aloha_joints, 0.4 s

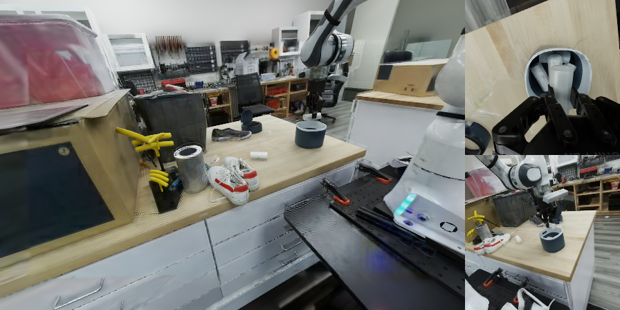R joints 2 5 -16 -135 1 139 -86, 492 -124 154, 0 -1 -100, -93 36 0, 28. Camera -99 557 407, 82 -32 -47, -41 -91 -9
[0.027, 0.080, -0.271, -2.356, 0.022, 2.434, -1.493, 0.32]

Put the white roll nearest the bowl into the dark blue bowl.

[0.020, 0.169, -0.268, -2.301, 0.067, 2.461, -1.523, 0.00]
